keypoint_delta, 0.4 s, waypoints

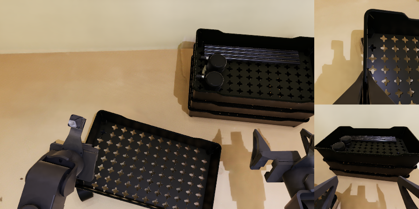R 251 506 171, -3 32 95, 100 4 2, 99. L -177 604 172, 12 81 58, 97 3 -24, 4. Camera 692, -1 90 43, 100 1 0

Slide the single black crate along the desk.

L443504540500501498509501498
